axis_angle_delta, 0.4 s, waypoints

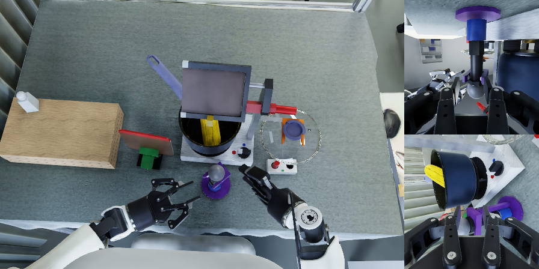R 336 -138 155, 65 57 -50, -37 -33 -87, 39. L 296 -6 112, 44 -90 -6, 90 44 0, 39. Camera 122 -36 988, 36 1 -93, 4 -100 0

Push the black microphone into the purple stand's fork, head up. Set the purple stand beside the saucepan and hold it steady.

right position: -1.1 -0.8 0.6; rotation: 0.25 0.89 0.39 0.3; gripper: 4.0
left position: 0.1 0.1 0.0; rotation: 0.64 -0.01 0.77 0.3; gripper: 4.0
